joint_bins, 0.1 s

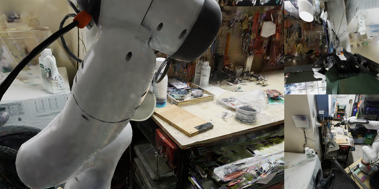R joints 73 -37 -49 -126 26 158 -51, 582 206 449, 54 74 -39, -77 63 13, 37. Camera -291 -325 504, 80 47 -37, 51 -86 0

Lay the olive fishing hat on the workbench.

135 132 123 131 130 127 127 106
